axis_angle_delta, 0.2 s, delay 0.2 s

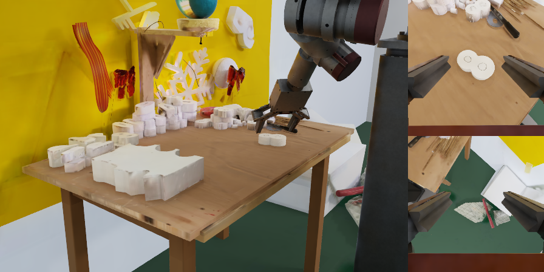R 308 -485 263, 28 0 -96, 59 -79 17, 82. L 322 -33 40, 50 -42 -76, -63 -77 0, 83. Camera -249 957 366, 61 -74 -29, -77 -64 0

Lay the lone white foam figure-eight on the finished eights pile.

right position: 0.0 0.0 0.0; rotation: -0.83 0.13 -0.55 0.1
left position: 0.2 -0.8 -0.6; rotation: -0.56 -0.44 -0.70 0.8
